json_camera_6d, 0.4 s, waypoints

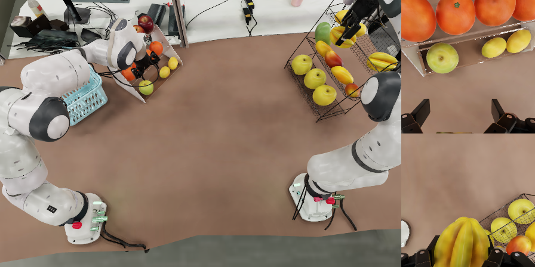R 561 -389 938, -21 51 83, 28 -79 55, 64. L -255 -308 1179, 13 27 95, 74 -66 8, 89. Camera 1158, -2 -40 -92
{"right": {"position": [0.561, -0.389, 0.938], "rotation": [-0.938, -0.345, -0.019, 0.278, -0.787, 0.551], "gripper": 0.064}, "left": {"position": [-0.255, -0.308, 1.179], "rotation": [-0.656, -0.698, 0.288, 0.743, -0.664, 0.084], "gripper": 0.089}}

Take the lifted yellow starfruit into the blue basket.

{"right": {"position": [0.388, -0.379, 0.932], "rotation": [-0.779, -0.582, -0.231, 0.239, -0.617, 0.750], "gripper": 0.023}, "left": {"position": [-0.215, -0.311, 1.085], "rotation": [-0.391, -0.829, 0.400, 0.813, -0.514, -0.271], "gripper": 0.089}}
